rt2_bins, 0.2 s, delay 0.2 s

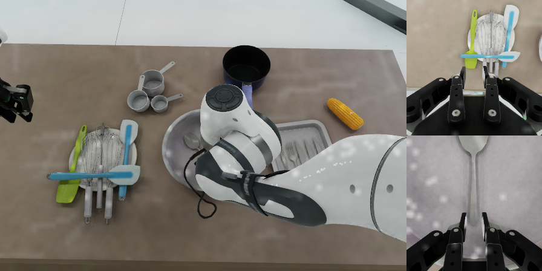R 417 -33 51, 0 2 -100, 63 -78 -2, 26. L 417 395 311, 0 0 -100, 7 -100 0, 33. Camera 143 -4 790, 45 1 -89, 3 -100 0

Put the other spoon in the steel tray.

0 128 128 128 128 128 128 181 128 128 128 128 128 128 158
